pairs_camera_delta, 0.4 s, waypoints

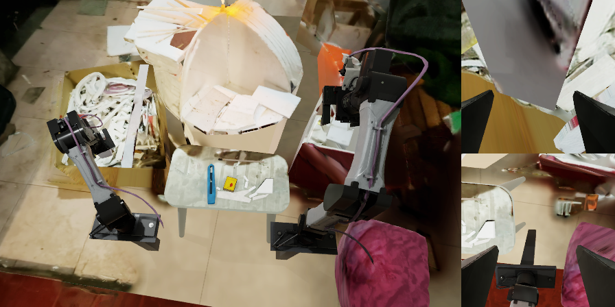R 317 -95 797, -1 1 100, 100 4 1, 87. L -634 -11 1333, -25 6 97, 85 -46 25, 87. Camera 1389, 2 -46 -89

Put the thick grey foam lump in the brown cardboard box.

R: grip=+1 | L: position x=-2 y=-51 z=-85 rotation rx=+0.9 ry=-0.7 rz=+0.4 grip=+1
